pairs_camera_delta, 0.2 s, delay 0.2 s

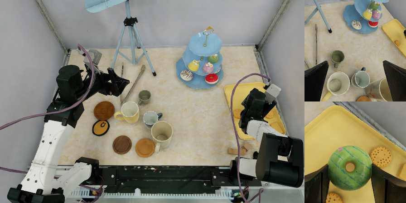R 496 9 973, 66 -38 64, 70 61 -36, 60. L -125 -83 771, 63 -53 56, 75 26 -60, 89. Camera 950, -4 -49 -87

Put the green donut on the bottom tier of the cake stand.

R: position x=-46 y=-28 z=-12 rotation rx=+1.5 ry=-0.7 rz=-7.5 grip=-4 | L: position x=+0 y=+0 z=+0
